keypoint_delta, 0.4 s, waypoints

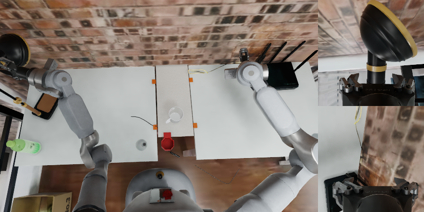R 423 864 518, 29 72 63, -20 -60 77, 101. L -681 710 410, -96 -1 28, -4 99 -10, 84. Camera 1148, 0 95 31, 100 0 0

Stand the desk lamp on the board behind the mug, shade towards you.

R501499500500504496499498503 L487500503500506499499497500
